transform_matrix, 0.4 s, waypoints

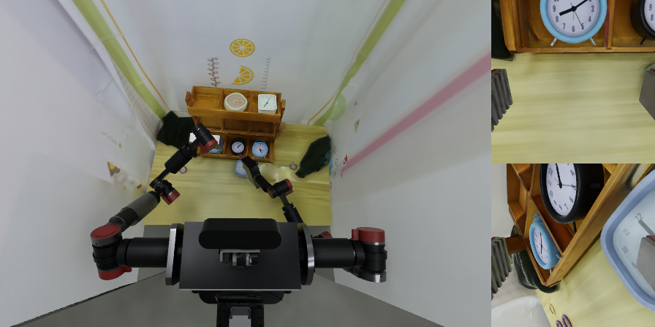R 429 -2 99, 68 43 -59, -50 -31 -81, 69. L 474 160 184, 16 -2 -99, -9 -100 0, 70. Camera 28 -3 1267, 32 -1 -95, 0 -100 1
right matrix: 0.531 -0.503 0.682 0.429 -0.848 -0.310 0.431 -0.002 -0.005 -0.807 -0.590 0.099; gripper: 0.069
left matrix: 0.983 -0.091 0.158 0.474 -0.089 -0.996 -0.015 0.160 0.158 0.001 -0.987 0.184; gripper: 0.070

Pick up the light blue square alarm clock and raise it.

right matrix: 0.526 -0.502 0.686 0.448 -0.850 -0.304 0.430 0.012 -0.007 -0.810 -0.587 0.089; gripper: 0.070
left matrix: 0.983 -0.091 0.157 0.473 -0.089 -0.996 -0.015 0.160 0.158 0.001 -0.988 0.184
